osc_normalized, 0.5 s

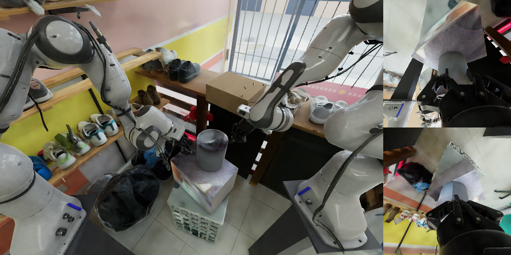R 345 -235 -43, 4 44 -90, -99 -13 -10, 0. L 318 -17 -53, 7 -55 -83, 99 12 1, 61. Camera -235 0 624, 73 -3 -69, -6 -100 -2

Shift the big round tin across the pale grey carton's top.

[0.000, 0.218, 0.256, 0.044, -0.148, 0.036, 0.99, 0.078, -0.153, 0.314, -0.101, -0.044, 0.027, -0.37]
